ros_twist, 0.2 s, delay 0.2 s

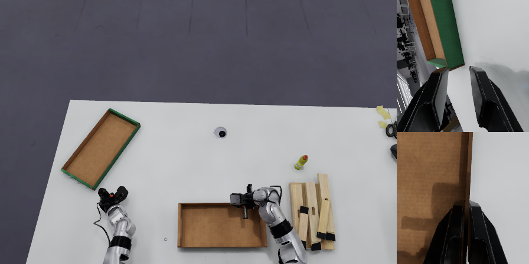R 294 -78 47, 5 50 -87, 100 1 7, 3. L 338 413 42, 63 55 -56, -42 -37 -83, 23. Camera 42 37 1137, 45 2 -89, 1 -100 -2

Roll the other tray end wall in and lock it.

right_twist: {linear: {x: -0.009, y: 0.000, z: -0.027}, angular: {x: 0.01, y: 0.08, z: 0.00}}
right_gripper: {position: 0.000}
left_twist: {linear: {x: -0.003, y: 0.000, z: -0.001}, angular: {x: 0.00, y: 0.00, z: 0.00}}
left_gripper: {position: 0.024}
